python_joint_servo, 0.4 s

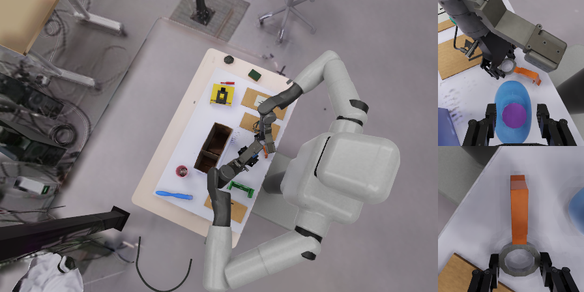R joints 44 58 -81 -118 -12 18 67, 206 -139 20, -19 24 -95, 79 62 0, 43. L joints -78 48 92 -117 -45 25 -51, 243 -23 204, -29 -64 -71, -91 41 1, 44. Camera 313 192 1240, 8 -17 -98, -91 -42 0
right.servo_j([0.771, 1.010, -1.419, -2.064, -0.209, 0.318, 1.164])
right.gripper.move(0.043)
left.servo_j([-1.367, 0.840, 1.609, -2.034, -0.789, 0.438, -0.898])
left.gripper.move(0.044)

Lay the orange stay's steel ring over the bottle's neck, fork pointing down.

right.servo_j([0.887, 1.060, -1.315, -2.203, -0.081, 0.421, 1.316])
right.gripper.move(0.000)
left.servo_j([-1.419, 0.947, 1.582, -2.048, -0.810, 0.439, -0.978])
left.gripper.move(0.056)
